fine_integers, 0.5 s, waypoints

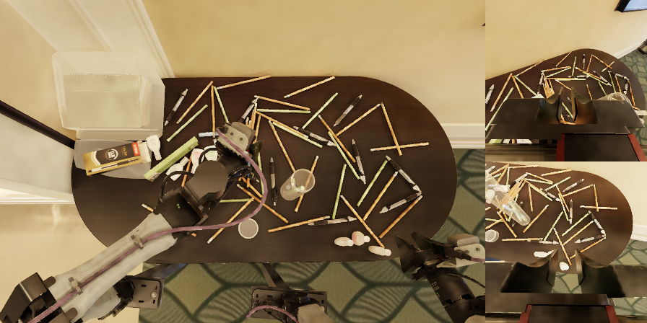R 202 -472 169, 87 24 -44, 27 -96 -1, 37. L 396 -103 221, 84 -50 -19, -48 -86 16, 18. Camera 195 -85 822, 24 2 -97, 8 -100 0
20172,-47205,16884,-25194,-3314,-15755,3679,39563,-10260,22102,20946,-4010,16578,1804

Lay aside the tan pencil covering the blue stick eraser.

20157,-47206,16838,-25204,-3324,-15784,3718,47113,-56,11066,27406,573,13658,1838
